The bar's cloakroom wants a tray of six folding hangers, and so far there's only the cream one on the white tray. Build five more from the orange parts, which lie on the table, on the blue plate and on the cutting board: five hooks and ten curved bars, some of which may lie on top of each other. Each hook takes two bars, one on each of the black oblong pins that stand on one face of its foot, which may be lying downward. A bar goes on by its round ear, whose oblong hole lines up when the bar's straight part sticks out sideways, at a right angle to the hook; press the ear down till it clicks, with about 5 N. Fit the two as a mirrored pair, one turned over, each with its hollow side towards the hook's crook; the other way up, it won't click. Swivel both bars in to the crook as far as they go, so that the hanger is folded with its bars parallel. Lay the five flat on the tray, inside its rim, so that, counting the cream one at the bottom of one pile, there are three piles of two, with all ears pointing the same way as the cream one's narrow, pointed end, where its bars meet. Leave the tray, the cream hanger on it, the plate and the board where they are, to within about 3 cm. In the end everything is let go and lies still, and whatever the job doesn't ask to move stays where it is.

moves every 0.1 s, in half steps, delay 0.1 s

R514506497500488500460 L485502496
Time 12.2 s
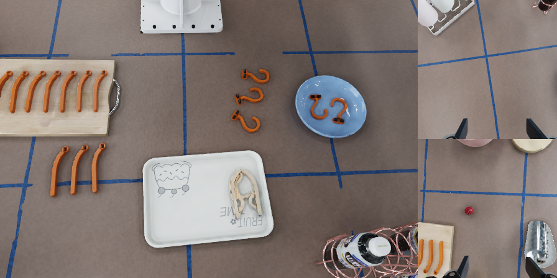C566 R319647337509600502401509490087 L696636364496600496401496510088

R531510494497476501460 L467504490
R574526486496444500460 L420510479
R612538476493416501490 L380514466
R653550468490386502467 L339518455
R681560462488364502482 L310520447501500498500
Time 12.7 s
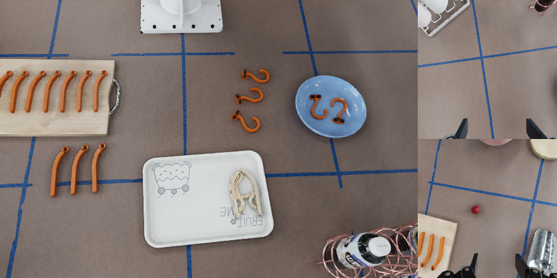C566 R326650335508600502405509471054 L688637362496600496401496510088

R700566460488352502500 L291522443
R709570459488344502500 L280524440
R714574459488342502500 L275526441503500499500
R715574460488340502500 L273526440
R717574460490338502500 L272526439
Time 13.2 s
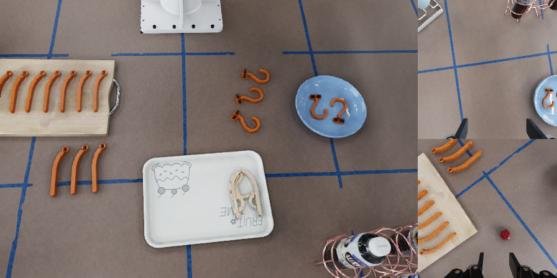C566 R355660329506600502451504413043 L658640353497600496400497509088

R717574460490338502500 L272526439503502499500
R717574460492338503500 L272526439
R717574460492338503500 L271526441502502496500
R717574460494338504500 L271526441
R718574459496338505500 L273526442
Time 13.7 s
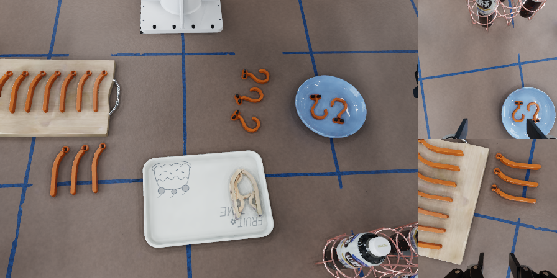C566 R387671323503600501532500405043 L624644344497600498401498510088

R711570460496344505500 L273526442
R703568463496350505500 L273526442503500499500
R668556470498376504500 L273526442
R634544477499400502500 L273526442
R590528484499434502500 L273526442
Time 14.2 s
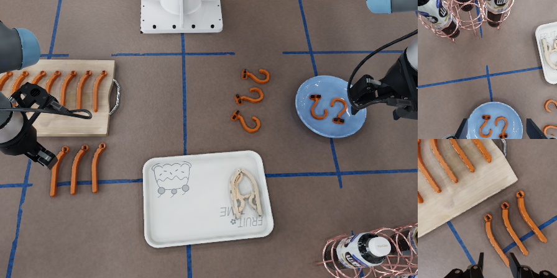C566 R417681317500600500590500456043 L591648334498600498401499510088

R554516491500460500500 L273526442501500498500
R530508496500480500500 L271526441
R516504498500490500500 L271526441502500496500
R509502499 L279524442
R504502500 L286524445
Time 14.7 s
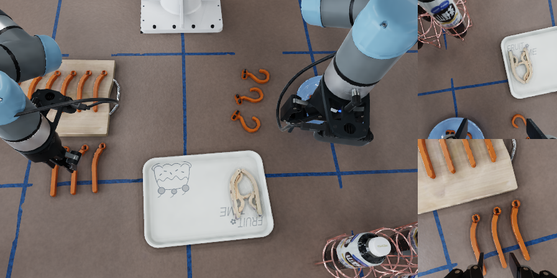C566 R425684315500600500597500477043 L557652325499600499401499510088

L324518455
L358514465
L405510477
L440506487
L467502495
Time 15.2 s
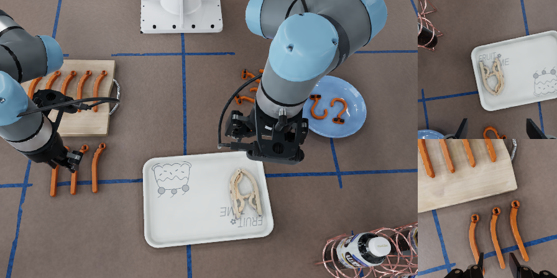C566 R426684315500600500598500478043 L533655319500600500400500510088

L482502497
L489500500
L494500499
hold
hold
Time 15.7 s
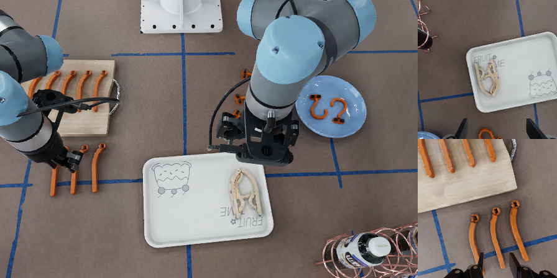C566 R426684315500600500597500478043 L529655318500600500401500510088

hold
hold
hold
R502508512500500500481 L516504509502502501460
R504516521500500500481 L530510517502506501460
R508538547500500500481 L567522542502516501460
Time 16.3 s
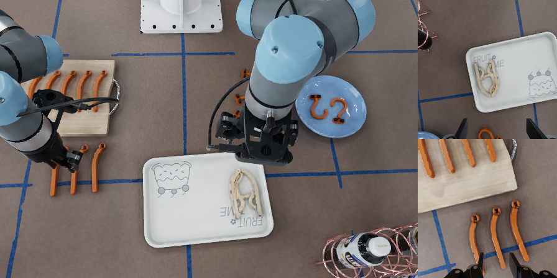C566 R426685316500600500597500477043 L530655318500600500401500510088

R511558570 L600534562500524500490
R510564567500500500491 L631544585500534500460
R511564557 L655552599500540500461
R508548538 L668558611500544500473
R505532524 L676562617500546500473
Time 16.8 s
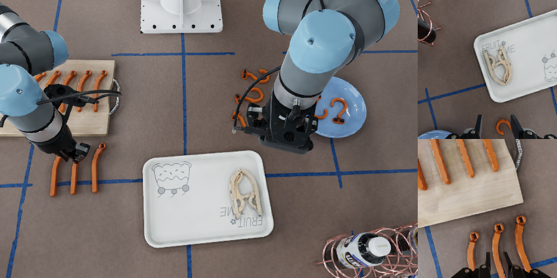C566 R427692324500600500597500477024 L545661328500600500403500523043

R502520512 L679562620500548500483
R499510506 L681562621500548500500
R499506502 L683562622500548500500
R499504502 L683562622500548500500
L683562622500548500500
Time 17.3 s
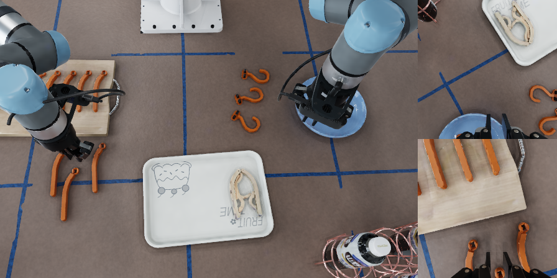C566 R427695326500600500597500477024 L572670345500600500411500546021

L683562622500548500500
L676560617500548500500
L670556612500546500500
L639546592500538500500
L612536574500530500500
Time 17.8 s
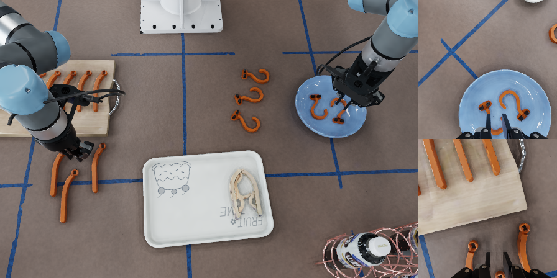C566 R427695326500600500597500477024 L598680363500600500425500567021

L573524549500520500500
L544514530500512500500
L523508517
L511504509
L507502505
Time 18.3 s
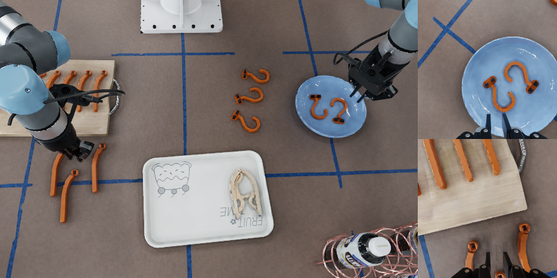C566 R427695326500600500597500477024 L609683370500600500433500574021

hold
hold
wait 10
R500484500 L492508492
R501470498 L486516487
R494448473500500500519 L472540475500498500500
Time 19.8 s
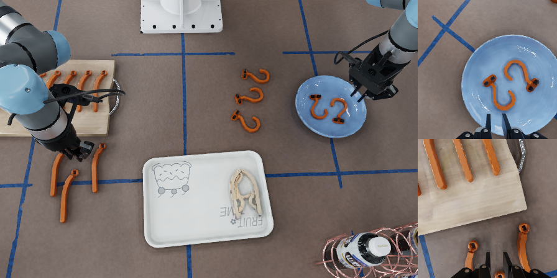C566 R427695326500600500597500477024 L609683370500600500433500574021

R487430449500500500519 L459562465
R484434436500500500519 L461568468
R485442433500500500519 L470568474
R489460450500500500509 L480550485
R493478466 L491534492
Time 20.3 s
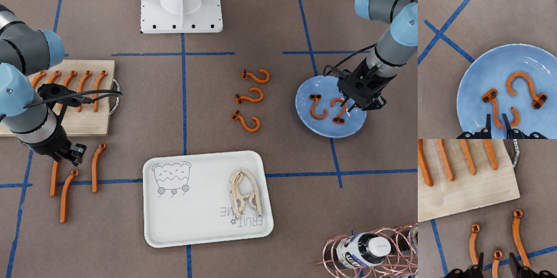C566 R426686320500600500597500478043 L605691366500600500433500574021

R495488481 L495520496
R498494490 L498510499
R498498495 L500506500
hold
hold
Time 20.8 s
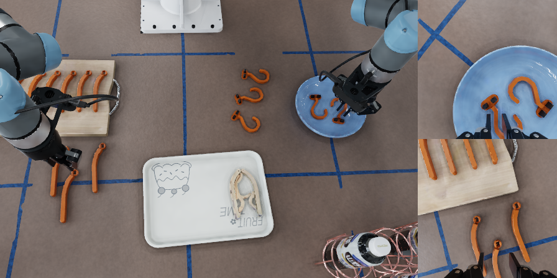C566 R425684316500600500597500477043 L604694365500600500433500574021

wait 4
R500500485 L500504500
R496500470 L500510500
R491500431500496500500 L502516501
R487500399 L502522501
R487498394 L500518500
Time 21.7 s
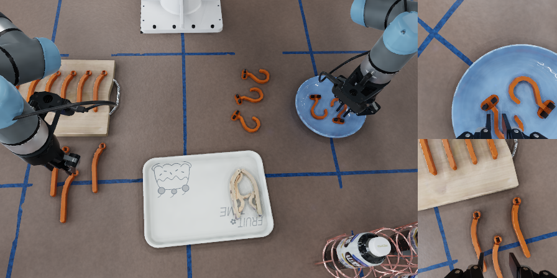C566 R424684313500600500597500478043 L604696366500600500433500574021

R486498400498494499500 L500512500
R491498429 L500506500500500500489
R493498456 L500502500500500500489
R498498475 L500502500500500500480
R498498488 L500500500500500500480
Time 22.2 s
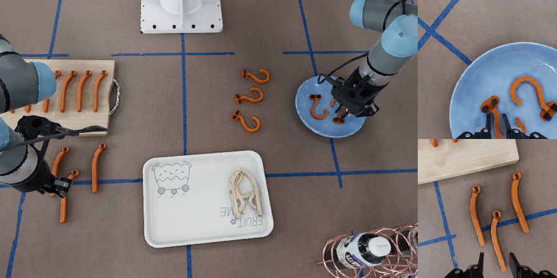C566 R423684300500600500598500480043 L604697366500600500433500574017

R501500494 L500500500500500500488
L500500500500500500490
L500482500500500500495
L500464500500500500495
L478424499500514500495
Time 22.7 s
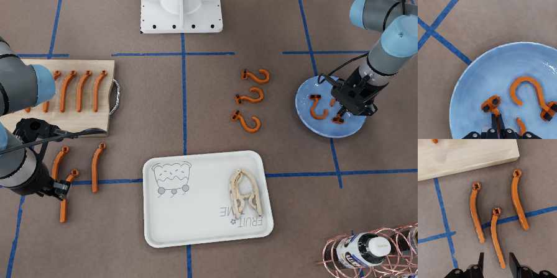C566 R423684299500600500598500480043 L604697366500600500433500574006

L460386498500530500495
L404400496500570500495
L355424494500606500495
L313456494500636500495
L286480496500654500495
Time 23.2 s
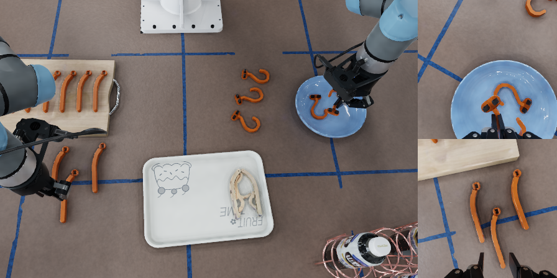C566 R423684299500600500598500481043 L594685365500600500453500588006

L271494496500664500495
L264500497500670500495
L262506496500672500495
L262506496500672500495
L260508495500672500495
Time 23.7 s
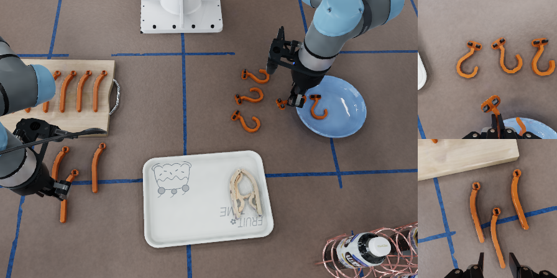C566 R423684299500600500598500481043 L560684364500600500535500594006

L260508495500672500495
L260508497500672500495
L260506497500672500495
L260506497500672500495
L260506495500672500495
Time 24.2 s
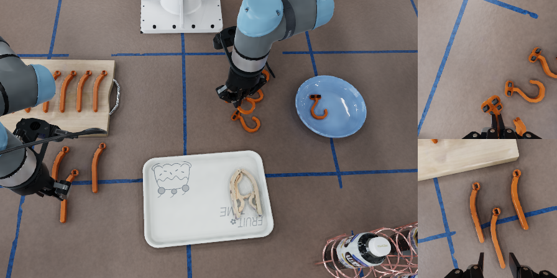C566 R423684299500600500598500480043 L524685363500600500595500531006

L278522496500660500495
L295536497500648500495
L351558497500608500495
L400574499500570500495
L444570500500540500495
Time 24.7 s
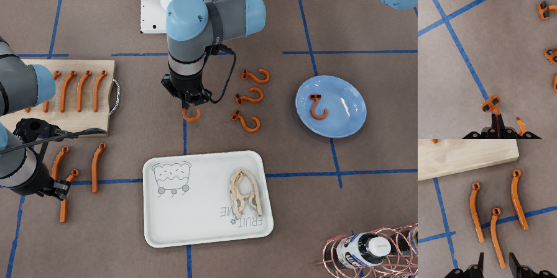C566 R423684299500600500598500480043 L493690362500600500589500454006

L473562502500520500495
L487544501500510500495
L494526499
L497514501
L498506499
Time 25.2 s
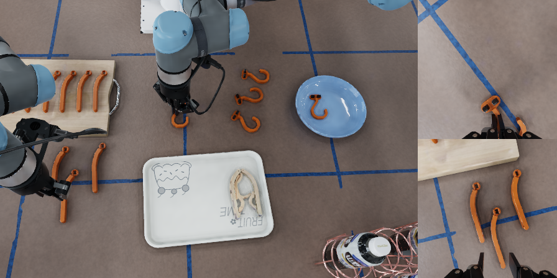C566 R423684299500600500598500480043 L488698362500600500583500444006

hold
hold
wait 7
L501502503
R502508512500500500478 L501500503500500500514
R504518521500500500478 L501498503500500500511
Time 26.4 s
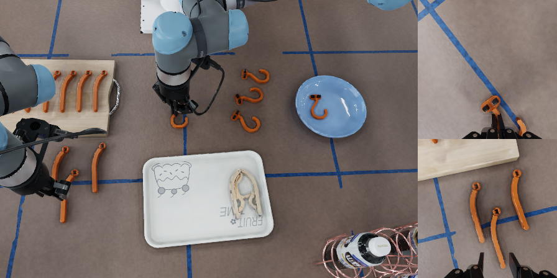C566 R423684299500600500598500480043 L488698362500600500582500443006

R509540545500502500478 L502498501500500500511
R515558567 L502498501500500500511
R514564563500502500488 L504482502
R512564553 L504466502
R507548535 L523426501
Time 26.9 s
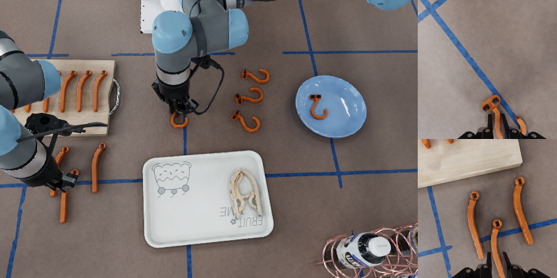C566 R424690305500600500598500480021 L487698362500600500582500443017

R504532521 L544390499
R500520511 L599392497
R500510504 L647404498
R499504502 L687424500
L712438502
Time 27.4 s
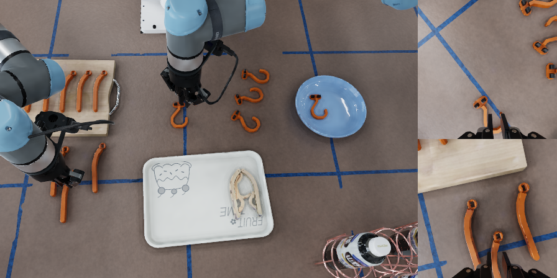C566 R425695309500600500598500480021 L499684363500600500582500443017

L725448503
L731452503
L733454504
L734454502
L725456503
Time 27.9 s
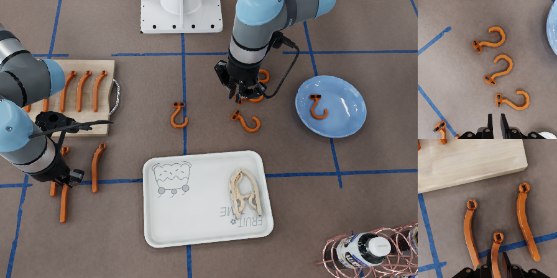C566 R425695309500600500598500480021 L530677363500600500582500443017

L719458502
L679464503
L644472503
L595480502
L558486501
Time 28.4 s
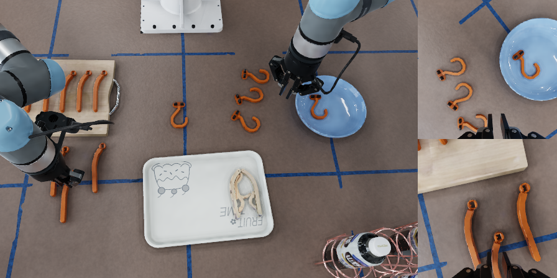C566 R425695309500600500598500480021 L559672363500600500582500443017

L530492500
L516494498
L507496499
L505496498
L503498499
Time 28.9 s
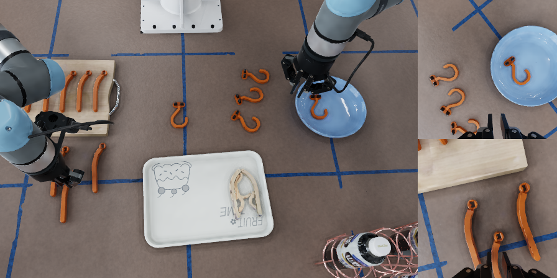C566 R425695309500600500598500480021 L564671364500600500582500443017

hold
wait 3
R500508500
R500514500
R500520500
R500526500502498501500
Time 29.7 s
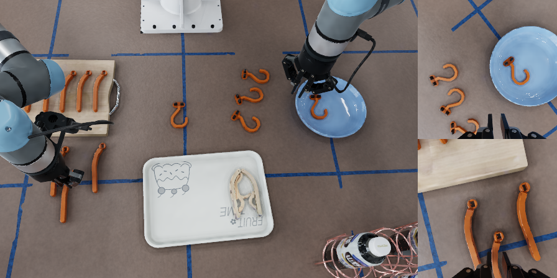C566 R424695309500600500598500480021 L565671363500600500582500443017

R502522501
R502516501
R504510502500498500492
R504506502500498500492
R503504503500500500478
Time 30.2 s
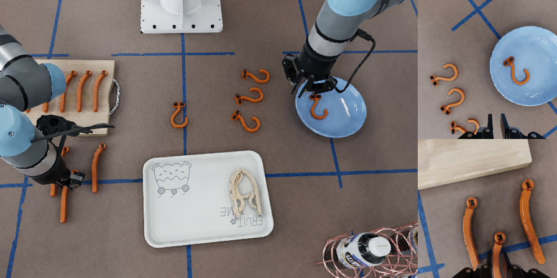C566 R424698308500600500598500480021 L565671363500600500582500443017

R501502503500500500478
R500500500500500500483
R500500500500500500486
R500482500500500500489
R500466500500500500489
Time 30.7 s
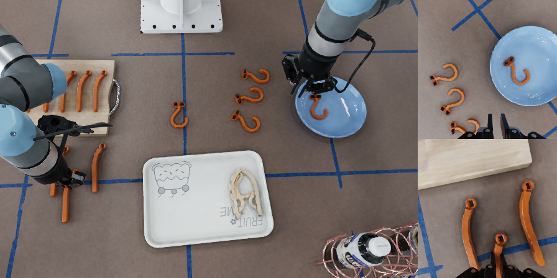C566 R425699309500600500598500481010 L564671363500600500582500443017

R512428514500512500489
R521394527500522500490
R554406567500552500490
R584426603500580500490
R610456634500602500490
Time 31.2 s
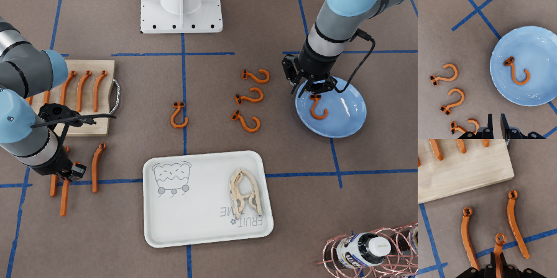C566 R428689312500600500596500472010 L564671363500600500582500443017

R627480657500616500490
R635492667500622500490
R640498671500626500490
R641500674500628500490
R645500673500628500490
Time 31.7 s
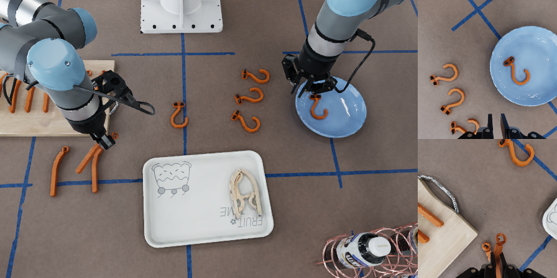C566 R449685337500600500559500419010 L564671363500600500582500443017

R647500674500628500490
R647502674500628500490
R637516663500620500490
R628530653500612500490
R595544614500584500490
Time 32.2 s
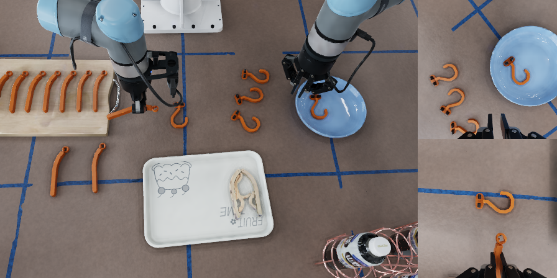C566 R469687360500600500504500400010 L564671363500600500582500443017

R565552578500558500490
R536544544500534500490
R518530523500518500490
R509518510500508500490
R503508503
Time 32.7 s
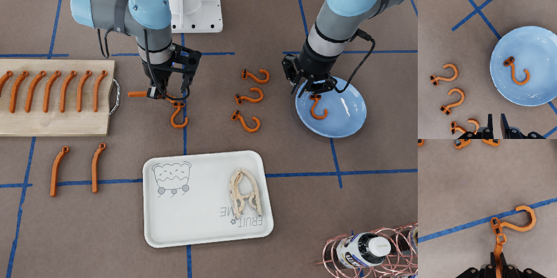C566 R479693372500600500474500403010 L564671363500600500582500443017

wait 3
R504500500
R509498499
R509502499
R507506499
R504510500
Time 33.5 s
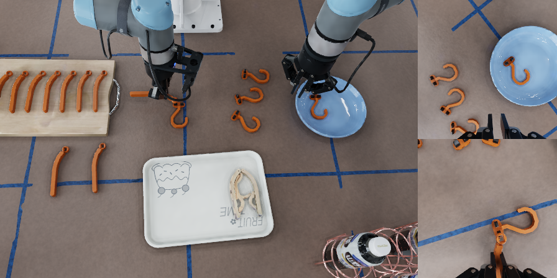C566 R480694372500600500473500404010 L564671363500600500582500443017

R503512499
R500518500
R500522500
R500522500
R500520500
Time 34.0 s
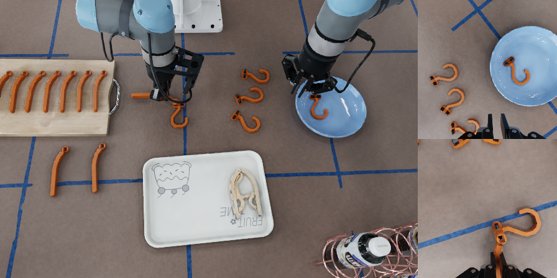C566 R480696372500600500473500404010 L565671363500600500582500443017

R500518500
R500516500
R500512500
R500508500
R500504500
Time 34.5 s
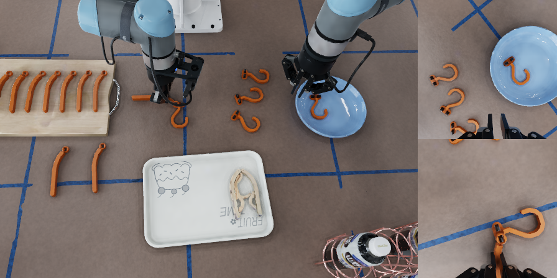C566 R480698372500600500473500404010 L565671363500600500582500443017

hold
R497504501
R497502501
R497502501
R497502501
R497502501
R497502501
R497502501
R497502501
R497502501
R497500501500500500514
R497498501500500500511
R497498501500500500511
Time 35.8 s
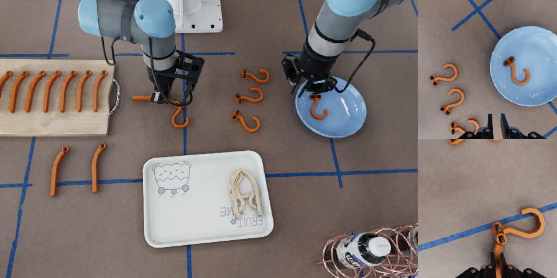C566 R481698372500600500473500404010 L565671363500600500582500443017

R497498501500498500511
R497478501500498500508
R496460500
R476426481500510500500
R456396460500522500500
